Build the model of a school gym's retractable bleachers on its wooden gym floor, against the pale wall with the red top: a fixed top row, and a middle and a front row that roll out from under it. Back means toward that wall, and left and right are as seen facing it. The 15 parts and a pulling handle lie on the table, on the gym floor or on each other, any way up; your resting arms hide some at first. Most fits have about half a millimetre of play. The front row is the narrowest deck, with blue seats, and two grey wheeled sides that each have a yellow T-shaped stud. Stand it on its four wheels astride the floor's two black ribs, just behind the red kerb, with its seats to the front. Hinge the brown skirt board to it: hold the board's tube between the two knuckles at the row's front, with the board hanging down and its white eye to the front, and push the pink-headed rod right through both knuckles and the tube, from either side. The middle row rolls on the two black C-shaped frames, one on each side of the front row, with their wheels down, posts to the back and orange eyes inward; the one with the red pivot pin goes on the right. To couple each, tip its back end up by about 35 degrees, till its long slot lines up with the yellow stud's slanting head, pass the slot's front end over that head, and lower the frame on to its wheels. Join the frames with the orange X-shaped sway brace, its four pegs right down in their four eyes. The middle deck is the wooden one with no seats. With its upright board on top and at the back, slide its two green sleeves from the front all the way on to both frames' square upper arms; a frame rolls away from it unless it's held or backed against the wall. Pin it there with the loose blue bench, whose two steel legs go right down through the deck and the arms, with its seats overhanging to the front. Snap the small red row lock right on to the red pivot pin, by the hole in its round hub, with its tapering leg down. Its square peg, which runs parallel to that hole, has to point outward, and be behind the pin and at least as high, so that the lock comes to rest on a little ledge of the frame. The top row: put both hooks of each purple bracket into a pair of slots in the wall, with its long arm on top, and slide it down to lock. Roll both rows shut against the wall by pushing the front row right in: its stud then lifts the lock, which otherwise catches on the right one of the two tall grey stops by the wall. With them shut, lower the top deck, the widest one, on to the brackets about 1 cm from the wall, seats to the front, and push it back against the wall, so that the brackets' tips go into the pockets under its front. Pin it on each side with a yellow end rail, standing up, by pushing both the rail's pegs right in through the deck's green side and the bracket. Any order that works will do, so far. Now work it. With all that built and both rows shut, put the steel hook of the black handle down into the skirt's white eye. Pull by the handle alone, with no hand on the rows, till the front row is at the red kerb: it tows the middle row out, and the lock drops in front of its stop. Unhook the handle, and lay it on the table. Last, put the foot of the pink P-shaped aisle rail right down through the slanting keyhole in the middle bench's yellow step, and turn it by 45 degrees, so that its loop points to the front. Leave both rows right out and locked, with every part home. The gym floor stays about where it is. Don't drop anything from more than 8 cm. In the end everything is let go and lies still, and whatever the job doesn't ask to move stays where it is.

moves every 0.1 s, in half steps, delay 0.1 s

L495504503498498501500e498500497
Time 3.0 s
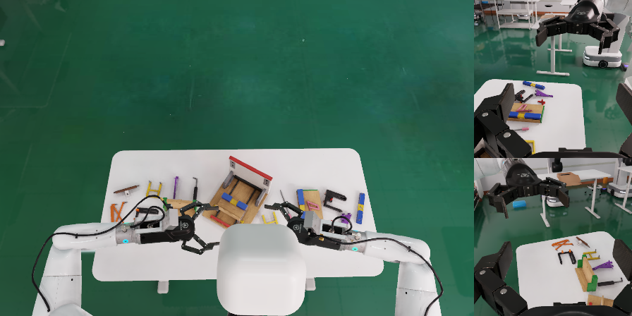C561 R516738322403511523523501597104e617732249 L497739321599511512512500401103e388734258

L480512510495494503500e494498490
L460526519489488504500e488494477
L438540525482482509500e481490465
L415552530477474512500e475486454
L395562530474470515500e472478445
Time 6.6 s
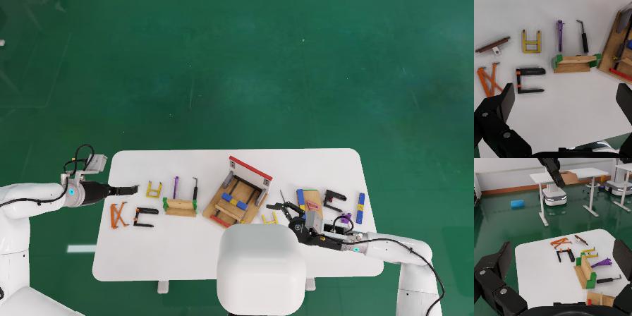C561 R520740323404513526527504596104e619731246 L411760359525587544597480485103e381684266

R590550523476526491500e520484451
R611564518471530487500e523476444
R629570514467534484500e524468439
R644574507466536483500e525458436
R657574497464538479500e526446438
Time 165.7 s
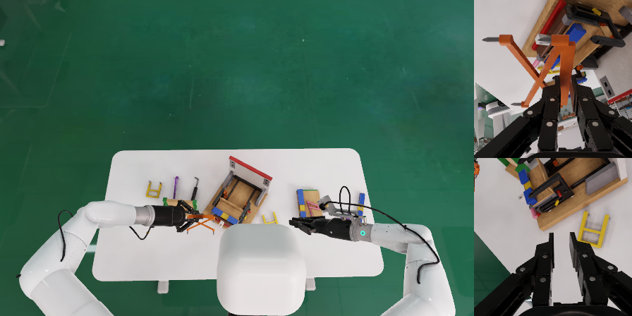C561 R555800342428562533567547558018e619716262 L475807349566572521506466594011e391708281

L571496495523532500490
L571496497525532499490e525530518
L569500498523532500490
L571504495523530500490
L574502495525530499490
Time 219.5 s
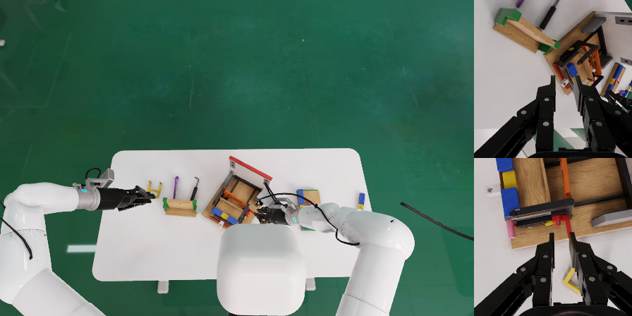C561 R523816355453582533567509574017e589686295 L429781358552580531569440540020e386693276

R499492482484526528500
R499494487484528528500
R498496485484528528500
R497500483483526526494
R497502483481526527494
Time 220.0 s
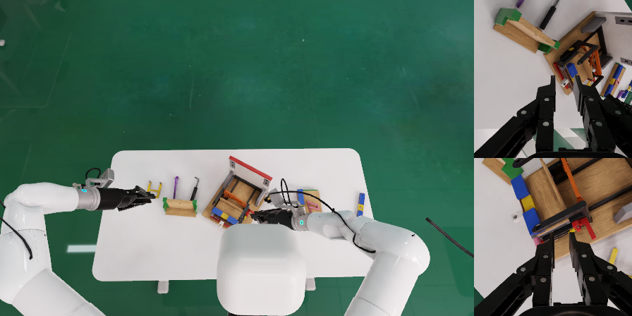C561 R519813352441573534576537554015e600694288 L429781358552580531569440540020e386693276

R494502485481526527495e539548468
R494504482481526527500e537550464
R497508479483524526500
R496510481481526527500
R491510482481524527500
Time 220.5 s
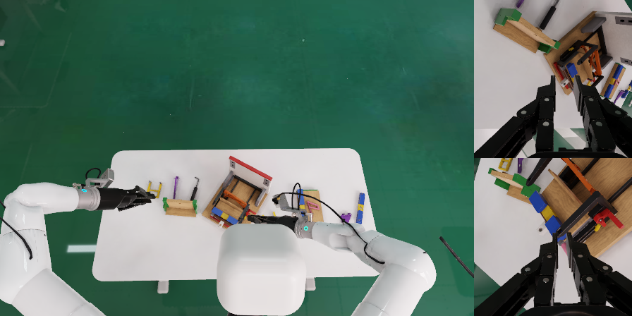C561 R514811349430560538571565528010e607706281 L429781358552580531569440540020e386693276

R490512480479524527500
R489512481479524527500
R487512482480524526500
R487516482479524527495
R485516479480522528495
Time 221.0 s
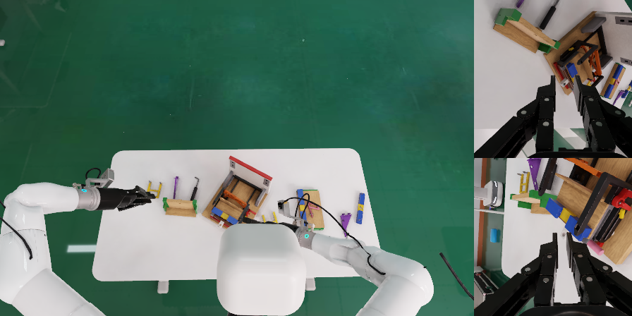C561 R510812347425550543557582504007e610717275 L429781358552580531569440540020e386693276

R482516481480522528493
R478520478479522527500
R476520479479522527500
R474520480479522527500
R475522482479522527500
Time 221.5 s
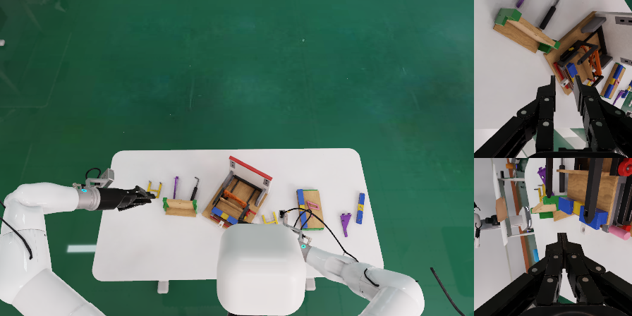C561 R504813345423539551533592480000e608730268 L429781358552580531569440540020e386693276

R473522481479522527500
R471522482480524526500
R469522483479524527500
R467526480477522528500
R468522486480522528500
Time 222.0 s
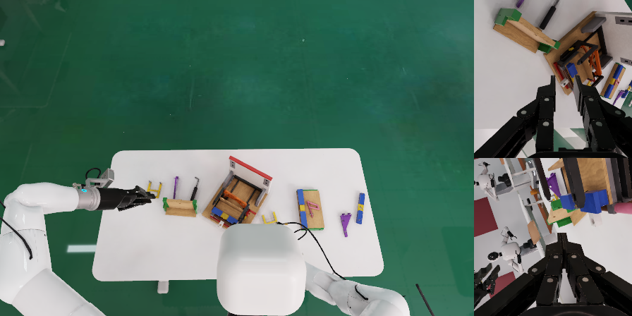C561 R498817344428530563501591458000e602745258 L429781358552580531569440540020e386693276

R469522491481524527500e462560455
R467524492480524526500e459558450
R472528489479524524500
R476530491481524523500
R481528495482524520500
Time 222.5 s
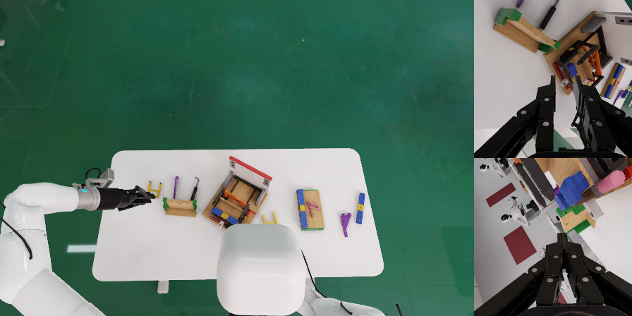C561 R493821345436525573474582449000e593756250 L429781358552580531569440540020e386693276

R483524499483522519500
R479524503483520519500
R480522510486518515500
R482512506493512509500
R486512504496508505500
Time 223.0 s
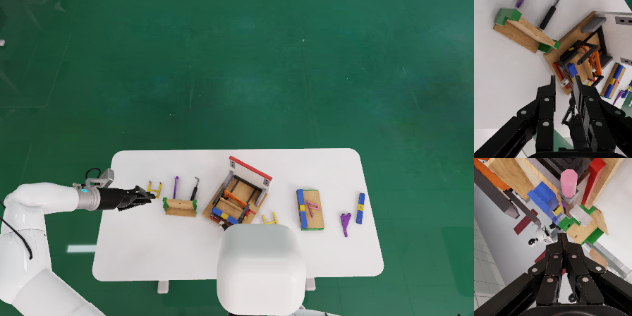C561 R490826347446526580455571446000e583764244 L429781358552580531569440540020e386693276

R492512510496506505500
R491508512496506505500
R494504513497506502500
R494504506
R495506503498504504500
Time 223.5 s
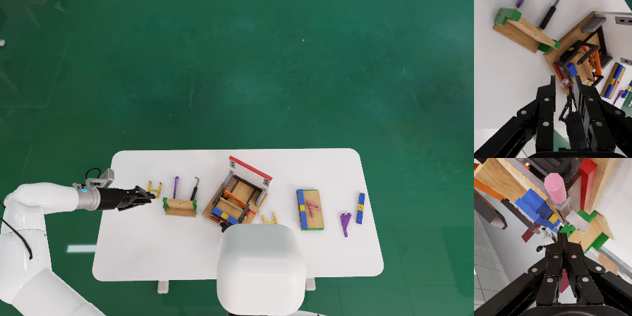C561 R488828350449527582450568446000e578766244 L429781358552580531569440540020e386693276

R498510508
R498506508498504501500
R499500505
hold
hold
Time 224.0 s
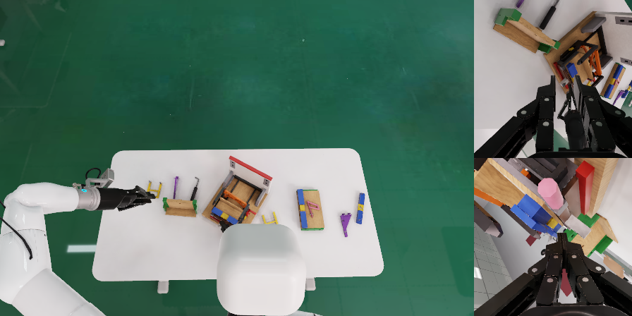C561 R488829351451527583447566447000e576767244 L429781358552580531569440540020e386693276

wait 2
R503500505
R508500509
R510500513
R513502513
R510502513
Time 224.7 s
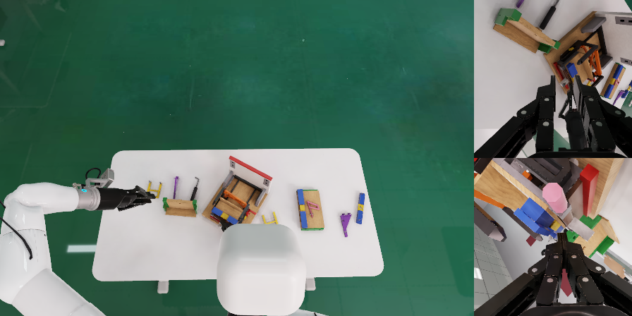C561 R489829353451527583447566447000e576766245 L429781358552580531569440540020e386693276

R510502513
R510502513
R510502513
R510500513
R510500513
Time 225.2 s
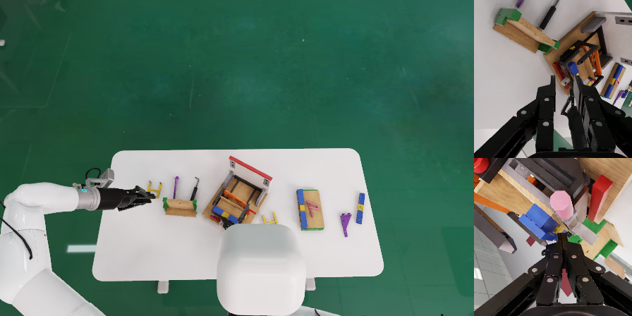C561 R490829355451527583447566447000e577766247 L429781358552580531569440540020e386693276

R513500513
R513502513
R513502513
R511500514
R511500514
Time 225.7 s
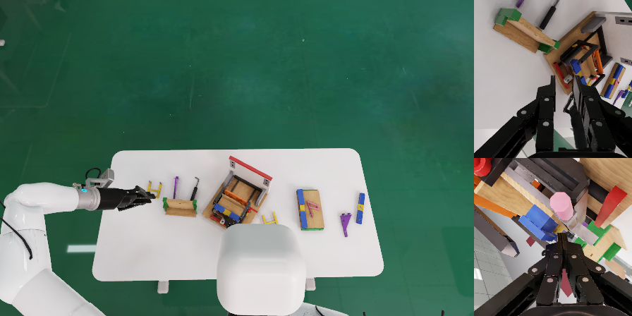C561 R492829358451528583447566447000e577765249 L429781358552580531569440540020e386693276

R511500514
R511500514
R511500514
R511500514
R511500514
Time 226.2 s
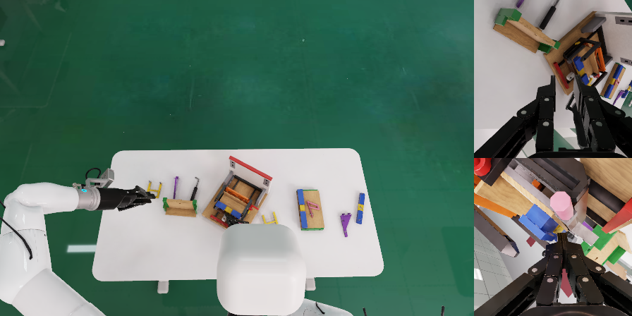C561 R494829361451528583447566447000e577764251 L429781358552580531569440540020e386693276

R512500512
R513500513
R512500516
R512500516
R511500514
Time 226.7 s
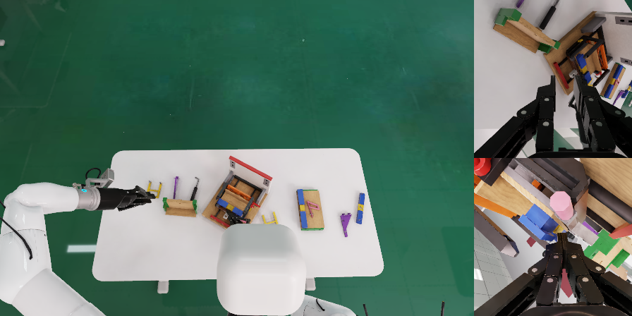C561 R495829364451528583447566447000e577763253 L429781358552580531569440540020e386693276

R511500514
R510498513
R508498514
R509498515
R509498515
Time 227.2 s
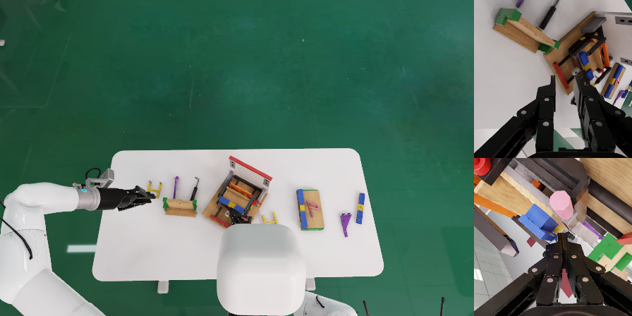C561 R497829367451528583447566447000e578763255 L429781358552580531569440540020e386693276

R508498514
R510500513
R508498514
R509496515
R509496515
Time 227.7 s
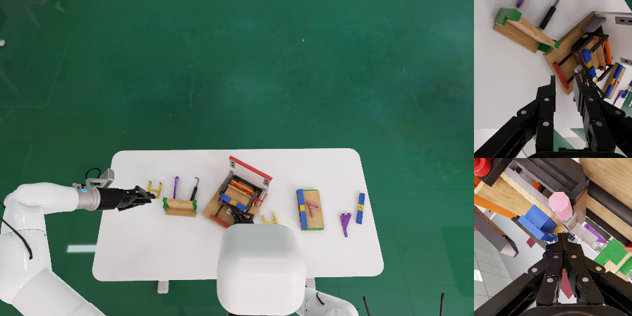C561 R499830369451528583447566446000e578762257 L429781358552580531569440540020e386693276

R508496514
R506496515
R506496515
R506496515
R506496515
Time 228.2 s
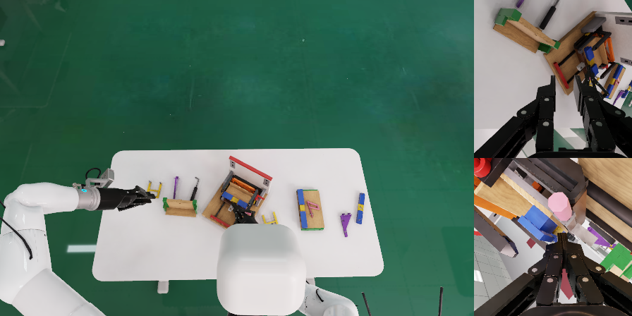C561 R501830372451528583447566446000e577761260 L429781358552580531569440540020e386693276

R508496516
R506494515
R506494515
R506496515
R506496515
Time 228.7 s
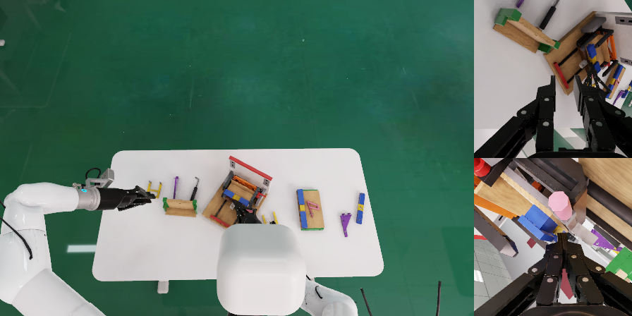C561 R502830375451528583447566446000e577760262 L429781358552580531569440540020e386693276

R505496513
R506496515
R506496515
R506494515
R503494510
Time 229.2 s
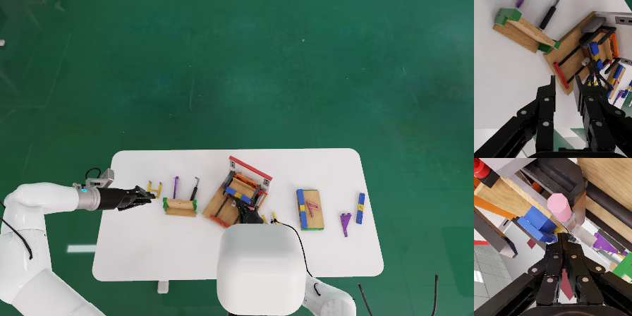C561 R504830377451528583447566446000e576759263 L429781358552580531569440540020e386693276

R501494506
R500496504
R499496503
R499496503
R501496502
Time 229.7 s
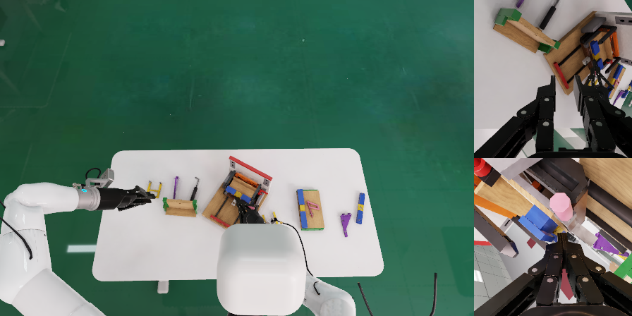C561 R504829378451528583448566447000e576759264 L429781358552580531569440540020e386693276

R501496502
hold
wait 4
R498496492
R494490482
R487486470
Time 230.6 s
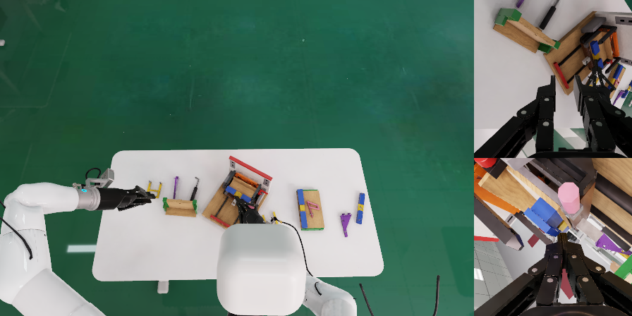C561 R503827377451527583448567448000e577759263 L429781358552580531569440540020e386693276

R487486466
R493496476
R501506486
R501506495
R498504497
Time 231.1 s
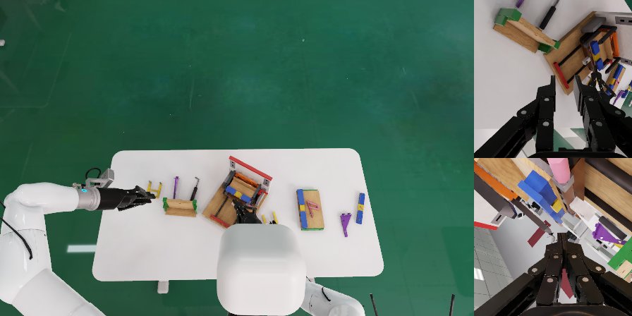C561 R502824373451527583447567447000e581759259 L429781358552580531569440540020e386693276

R498504497
R496504498
R496502498
R496502498
R496500498
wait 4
R503492493506494494500 L497486495501498497500
R507482489511490491500 L494472490503498493500
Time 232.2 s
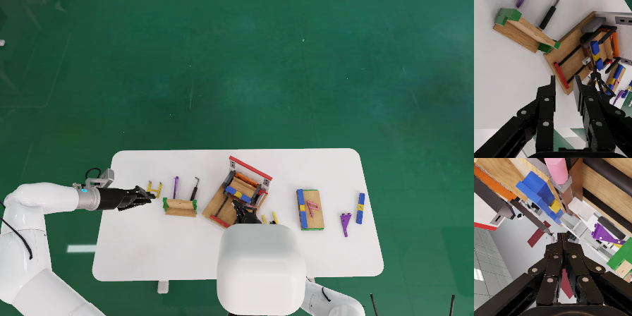C561 R500825372450527582450568446000e583758259 L429781358552580531569439540020e385694275

R534464491518486487500 L492480491501486486500
R552452490522484482500 L493498492494476482500
R569448494524486481500 L492518495490470483500
R571450495520486483500 L497522502490466483500
R572456492518488483500 L497524502488466484500
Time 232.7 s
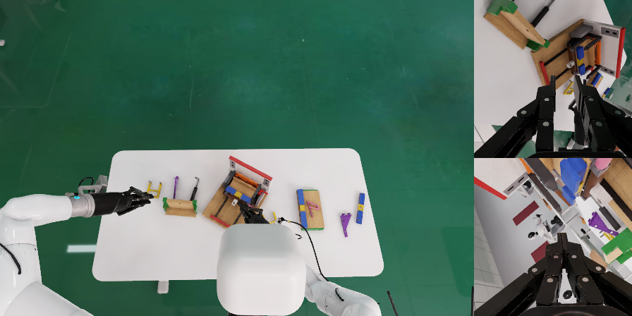C561 R509815367441521578466581452000e593752260 L429780358556573539549433556020e381696267

R576454494518488483500 L493526500486468485500
R574456491516488484500 L496526500485468483500
R578458493516490484500 L497528499485468483500
R577460492514490485500 L497530499485468486500
R574462488511490484500 L497532499485468486500
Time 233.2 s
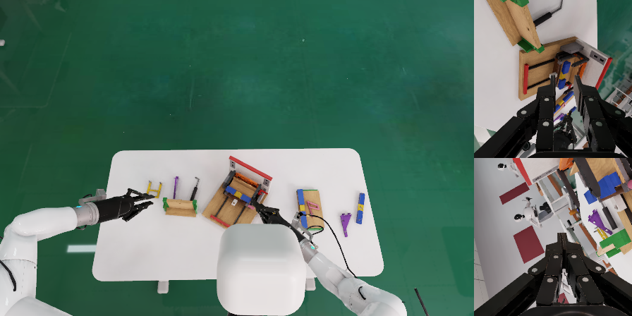C561 R524805363434519573482590460000e606741260 L428786358554571546518437575020e377699259

R576462487511492484500 L497532502487468487500
R576460487510492485500 L497534502486466485500
R575464485508492486500 L498536504486468485500
R579464488510494485500 L499538505486468485500
R576466487507494484500 L501540509488468484500
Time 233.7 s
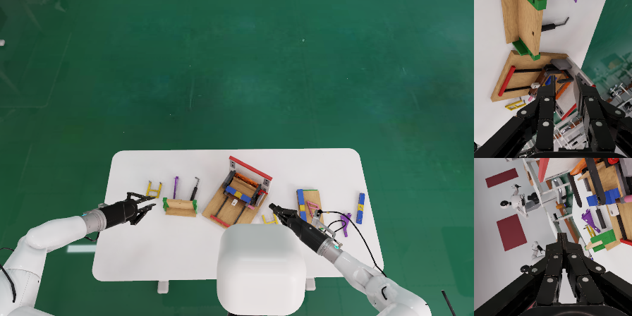C561 R539797357431522569497594466000e615730257 L428794360548570553486447583020e376700255

R575468485505494485500 L502542511491468485500
R579464488507496484500 L500548512490466483500
R577468484505496485500e530456473 L500548512490466483500
R576468483502498485500 L498550513491466482500
R579470483502498485500 L499550514493468481500
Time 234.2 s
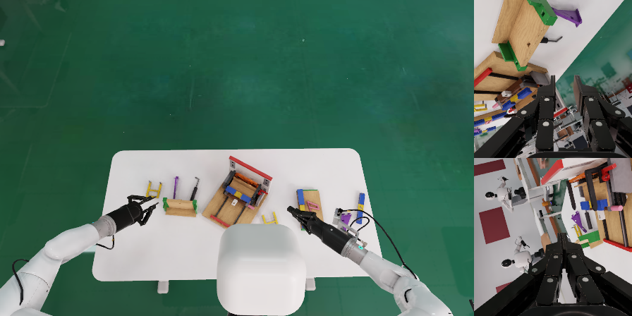C561 R555791352430529565511594469000e622719253 L427803365541566562452457577020e376704254

R579470483501498486500 L494558510493468481500
R577470484502498485500 L495562508494468482500
R574470484502500485500 L495568499495466480500
R577472484501500486500 L496570493495466480500
R563478488497498488500 L495584473493468476500
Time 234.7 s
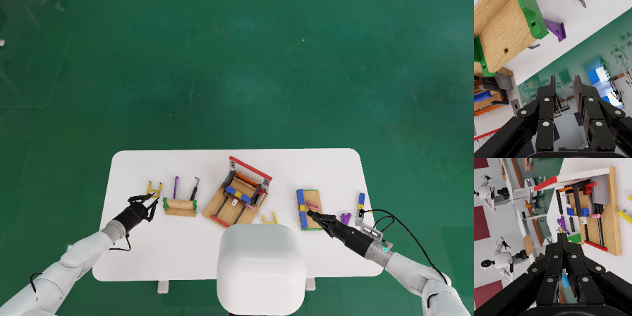C561 R572786346433539563523592468000e626710249 L424813372531560574425468558020e379717251

R550486494496498486500 L502580468496470477500
R526488501499498491500 L501586455495468475500
R514488508 L512580451496468474500
R504494502 L518568445500470472500
L523558444501472474500
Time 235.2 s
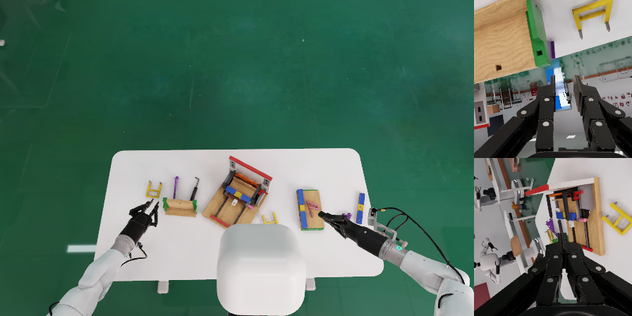C561 R578785345435544562529590467000e627706247 L422824369521551583407484533020e387739237

L520546455499482482500
L520536467499488487500
L514522480504488491500
L515524479504490491500
L518524480502492492500
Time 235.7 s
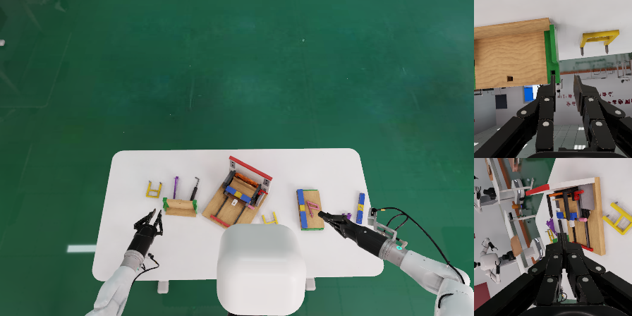C561 R578784345434544562529590467000e627706247 L425830362515547587402494521020e399753224

L511518484501492495500
L513514487500492493500
L510512489501494495500
L505512492504490495500e554530477
L502514492505484492500
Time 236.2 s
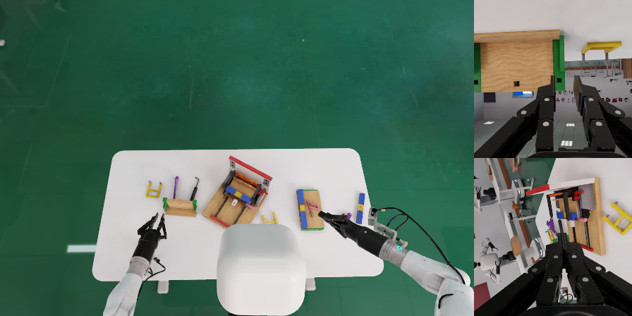C561 R578784345435544562529590467000e627706247 L425833360511544589401497513020e409759219

L511514491503490493500
L512508493
L503502498
hold
hold
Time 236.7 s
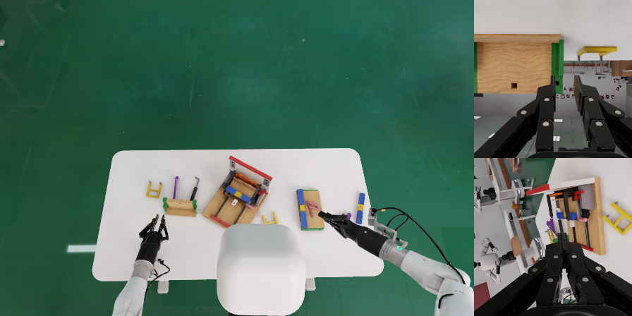C561 R578784345434544562529590467000e627706247 L426834359508543590400500509020e417763218

L506512522
L509522546
L509516550
L508506544
L506506529
L506504522
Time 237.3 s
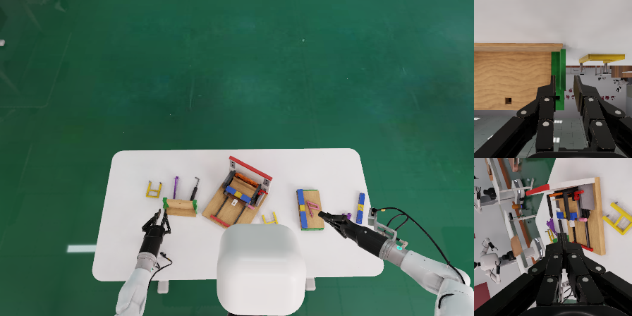C561 R578784345434544562529590467000e627706247 L427839368508543590400500509020e419766225

L505504516
L504504514
L503502510
L504500507
L505500504501502502479
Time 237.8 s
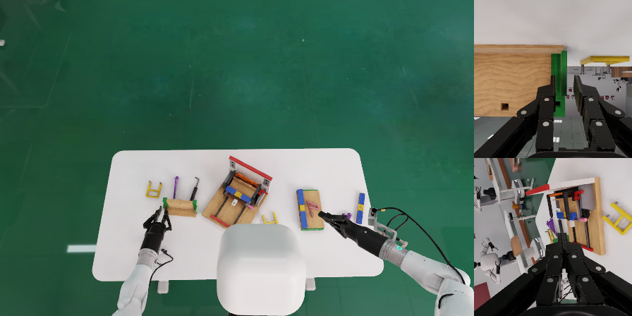C561 R578784345434544562529590467000e627706247 L427840371508543590400500509020e420767228

L504500502501502502479
L501500502500500500489
L501498502500500500495
L500498500500500500495
L500500500500500500494
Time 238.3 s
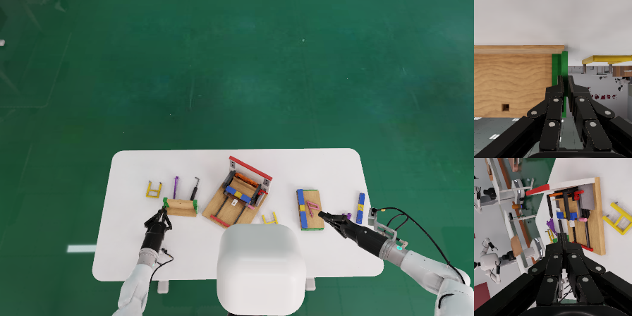C561 R578784345434544562529590467000e627706247 L428840371508543590400499509006e419766228

L498488501
L497478499
L496462498
L495454496
L495470499
